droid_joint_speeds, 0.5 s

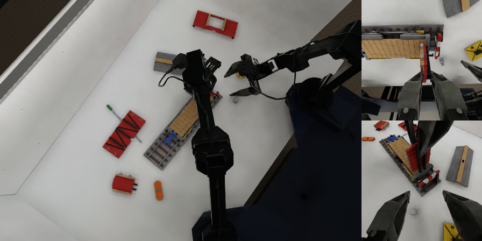R joints -1 1 70 -67 -38 25, 263 -171 108, 49 58 -65, 76 -65 -1, 69. L joints -45 45 -33 -14 93 -42, 309 -91 149, -35 0 -94, -5 -100 1, 12. Camera 177 251 1280, 13 -17 -98, -80 -60 0

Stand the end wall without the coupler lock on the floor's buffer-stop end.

[0.00, 0.00, 0.00, 0.00, 0.00, 0.00, 0.00, 0.00, 0.01, 0.02, 0.00, -0.03, 0.01, 1.00]
